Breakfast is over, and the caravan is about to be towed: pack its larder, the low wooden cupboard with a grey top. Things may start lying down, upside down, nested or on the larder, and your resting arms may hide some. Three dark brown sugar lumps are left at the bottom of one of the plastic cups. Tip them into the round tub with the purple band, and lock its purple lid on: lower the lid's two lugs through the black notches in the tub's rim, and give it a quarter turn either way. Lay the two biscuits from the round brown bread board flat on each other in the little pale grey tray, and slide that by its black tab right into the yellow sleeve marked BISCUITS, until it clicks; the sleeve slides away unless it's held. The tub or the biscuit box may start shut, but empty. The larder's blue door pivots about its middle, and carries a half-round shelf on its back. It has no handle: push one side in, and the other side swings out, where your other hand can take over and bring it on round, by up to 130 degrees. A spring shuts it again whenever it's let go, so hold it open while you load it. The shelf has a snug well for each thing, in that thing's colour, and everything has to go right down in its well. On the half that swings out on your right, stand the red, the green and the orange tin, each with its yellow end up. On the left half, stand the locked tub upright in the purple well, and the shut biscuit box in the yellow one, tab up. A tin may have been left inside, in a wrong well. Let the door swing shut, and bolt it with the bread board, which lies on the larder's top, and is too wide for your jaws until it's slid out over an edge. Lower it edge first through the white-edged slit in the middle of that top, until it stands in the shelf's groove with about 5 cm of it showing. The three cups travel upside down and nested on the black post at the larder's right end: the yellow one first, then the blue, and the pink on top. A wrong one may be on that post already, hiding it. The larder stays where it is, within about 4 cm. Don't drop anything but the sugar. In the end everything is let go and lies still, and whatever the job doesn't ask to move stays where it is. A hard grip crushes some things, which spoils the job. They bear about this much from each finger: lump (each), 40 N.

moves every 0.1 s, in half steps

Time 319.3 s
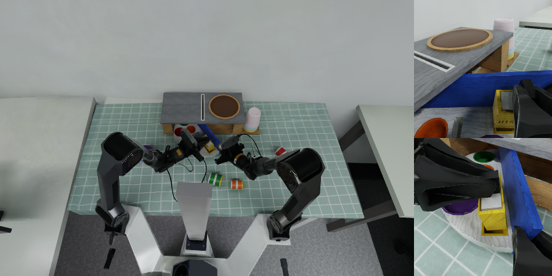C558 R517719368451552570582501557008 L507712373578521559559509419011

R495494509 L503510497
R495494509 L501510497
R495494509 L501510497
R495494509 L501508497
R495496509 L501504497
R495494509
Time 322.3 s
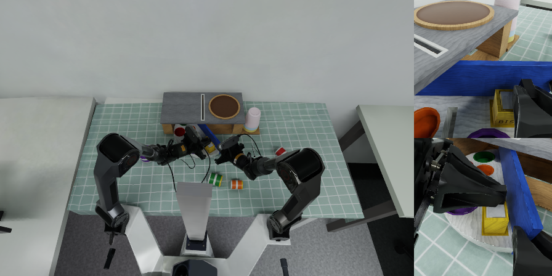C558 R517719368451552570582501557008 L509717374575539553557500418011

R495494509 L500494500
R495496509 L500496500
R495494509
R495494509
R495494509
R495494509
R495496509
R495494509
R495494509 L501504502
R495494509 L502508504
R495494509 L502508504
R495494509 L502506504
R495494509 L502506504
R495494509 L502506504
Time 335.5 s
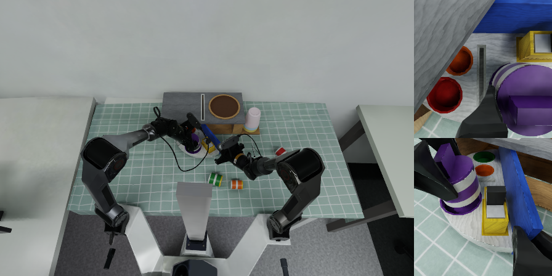C558 R517719368451552570582501557008 L489719373536590527557502418067

R495494509 L498516496
R495494509 L498520494
R495494509 L499524494
R495494509 L499524494496498500490
R495494509 L499522494
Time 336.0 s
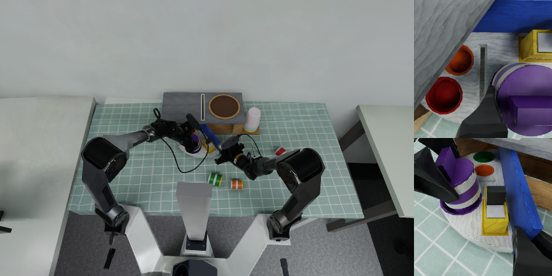C558 R517719368451552570582501557008 L489721373536589528558502418067

R495494509 L499518494
R495494509 L498516494
R495494509 L498516494
R495496509 L498516494
R495494509 L498512494
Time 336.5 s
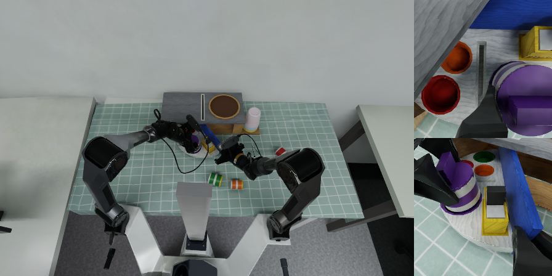C558 R517719368451552570582501557008 L489722372536589527558501419067

R495494509 L499506498
R495494509
R495494509
R495494509
R495494509
R495494509
R495494509
R495494509 L497500497
R495494509 L492500497
R495494509 L489502494
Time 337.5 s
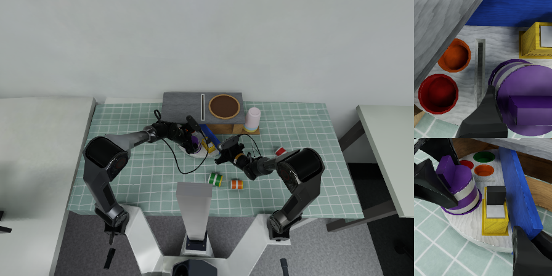C558 R517719368451552570582501557008 L489723372536590526558501418067

R495494509 L488502492
R495496509 L492502492498500505490
R495494509 L494506492493500509490
R495494509 L497508493488500514490
R495496509 L496512495487502516490
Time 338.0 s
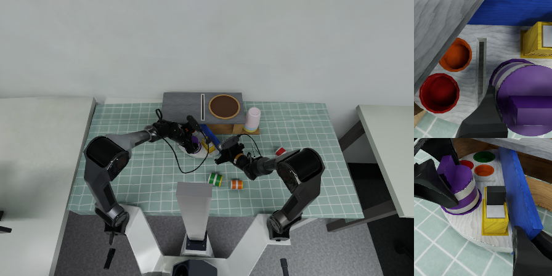C558 R517719368451552570582502557008 L489723372533591525558501418067

R495494509 L498514494487502516490
R495494509 L498514496487502516490
R495494509 L499514498488500518490
R495496509 L499512498488500518490
R495494509 L498506496490500513490
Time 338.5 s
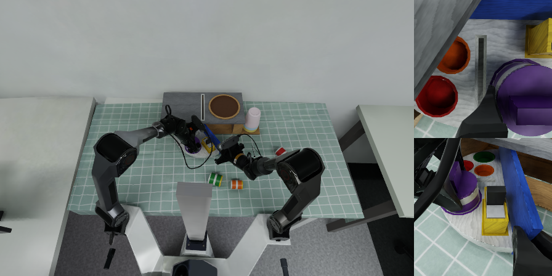C558 R517719368451552570582502557008 L489726372524595518557501418067

R496494511 L498502496494500507490
R495496509 L497500497
R495496509 L497500497
R495494509 L497500497
R495494509 L497500497
R496494511 L497500497
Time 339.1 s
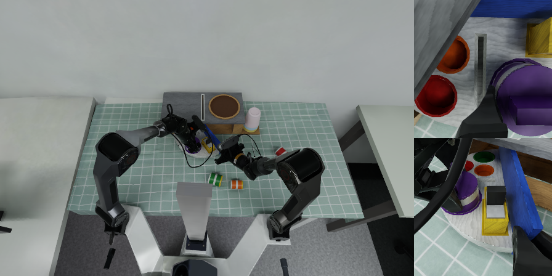C558 R517719368451552570582502557008 L489726372523596517557501418067

R495494509 L498500496
R495496509
R495494509
R495494509
R495494509
R495494509
R495494509 L501504502
R495494509 L504510505
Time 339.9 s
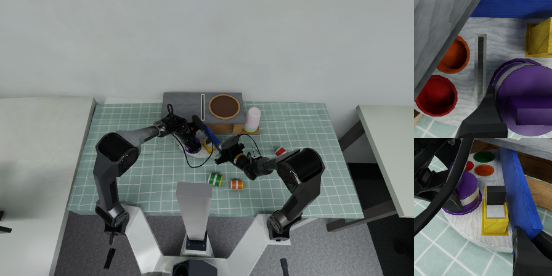C558 R517719368451552570582502557008 L489726372522596517557501418067

R495494509 L504510505
R495494509 L503508501
R496494511
R495494509
R495496509 L503502501502500499514
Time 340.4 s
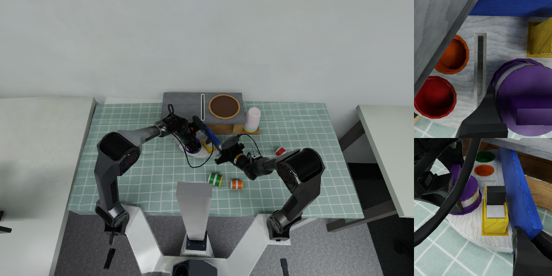C558 R517719368451552570582502557008 L489727372522596516557501418068

R495496509 L503502501502500499511
R495494509 L501502502502500499508
R495494509
R495494509
R495494509
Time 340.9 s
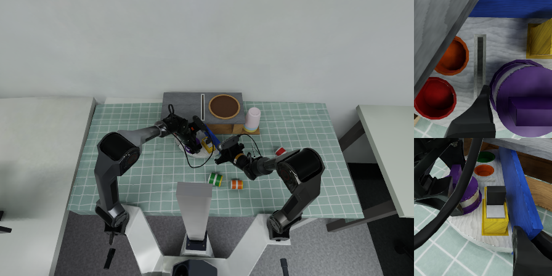C558 R517719368451552570582502557008 L490727372522596516557501418078

R495494509 L495482498
R495494509 L489462496
R495494509 L488446492
R495494509 L485434491
R495494509502500504513 L488420492
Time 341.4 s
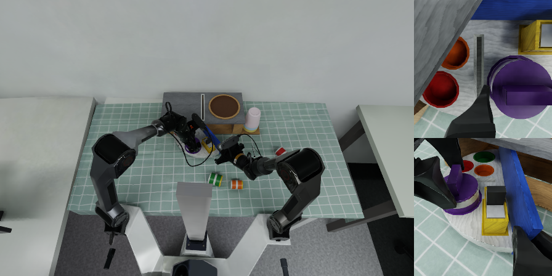C558 R517719368450552570582502557010 L489720371522596517556501417078

R495494509502500504513 L491410493499496498500
R499496507501500502507 L491430495
R511486491 L494448492501492491500
R525474476 L494460487502490484500
R534468468502502495500 L496466485505484476500
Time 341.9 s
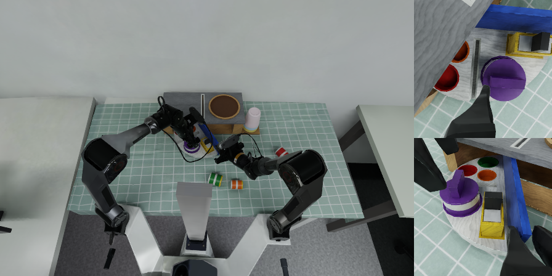C558 R517715368449549570581502558020 L488709369526595519559500419078

R538472462502500488500 L499472483508480468500
R537478460501498478500 L503478486511476465500
R538480462503496471500 L503480488512474462500
R536480467500492465500 L506480489512472462500
R530484470498488460500 L509480490515472463500
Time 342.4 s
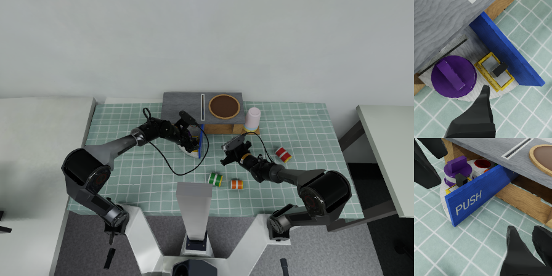C558 R524707363454552572580487559020 L489707365542586530570490429078

R526484485493486457500 L509480490516472465500
R524478501491486458500 L507482491516472465500
R520478517483482461500 L506484489514472468500
R521478528481482465500 L502484490515472470500
R519486529474476470495 L497488493517470473500
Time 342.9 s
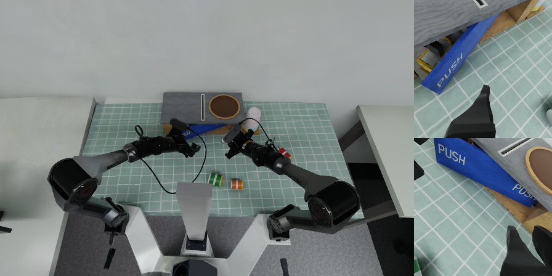C558 R528700369463566565568471567019 L490706362551572547580481443078

R515500524468472477495 L494492496516470476500
R512518519462468483490 L493498499517468478500
R511528515459466491492 L494500502516466480500
R501532513462462499490 L497510503520464485472
R491532510465460504494 L498518505523460492472
